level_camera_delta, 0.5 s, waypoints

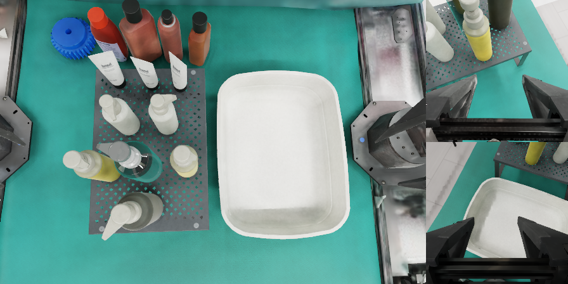R 254 352 47, -68 68 -27, -37 -1 93, 56. L -271 414 47, 69 68 -26, -34 -1 -94, 57. Camera 691, 5 98 18, 100 -5 0

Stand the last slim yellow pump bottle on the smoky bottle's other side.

done
